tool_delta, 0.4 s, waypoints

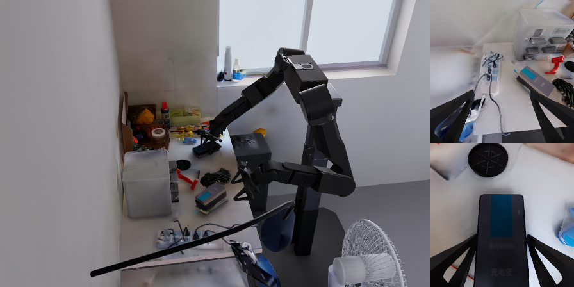R -50 1320 1876, -47 82 -32, -57 0 82, 86. L 81 1108 1285, -82 56 -5, -7 -1 100, 99. Camera 1337, 0 56 83, 100 0 0

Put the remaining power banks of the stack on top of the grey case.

R500499500500500499440 L500500500500500500499
